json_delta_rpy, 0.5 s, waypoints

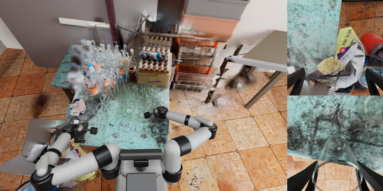R 382 -141 128, -1 -1 -100, 100 9 -1, 55. L 241 384 196, 1 -1 -100, -100 2 -1, 89. Camera -185 5 1291, 56 -3 -83, -4 -100 1

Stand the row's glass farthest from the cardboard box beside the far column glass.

{"right": {"position": {"x": -7.6, "y": 204.4, "z": 1.6}, "rotation": {"roll": 0.4, "pitch": 0.1, "yaw": 1.0}, "grip": 0.56}, "left": {"position": {"x": -0.1, "y": -0.1, "z": -0.2}}}
